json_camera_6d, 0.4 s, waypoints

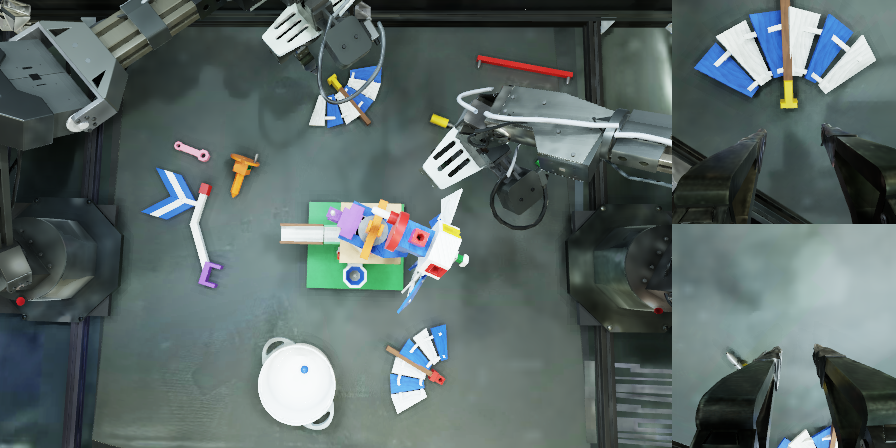R 179 -107 652, 1 7 100, -78 63 -4, 21. L -18 -266 658, 18 27 95, -78 63 -4, 38. Camera 694, -2 -9 -100
{"right": {"position": [0.179, -0.107, 0.652], "rotation": [0.631, 0.774, -0.056, -0.776, 0.630, -0.037], "gripper": 0.021}, "left": {"position": [-0.018, -0.266, 0.658], "rotation": [0.604, 0.729, -0.322, -0.778, 0.628, -0.036], "gripper": 0.038}}

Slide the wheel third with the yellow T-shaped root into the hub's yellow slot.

{"right": {"position": [0.179, -0.107, 0.652], "rotation": [0.631, 0.774, -0.055, -0.776, 0.629, -0.037], "gripper": 0.021}, "left": {"position": [-0.012, -0.261, 0.681], "rotation": [0.607, 0.730, -0.315, -0.778, 0.627, -0.045], "gripper": 0.038}}
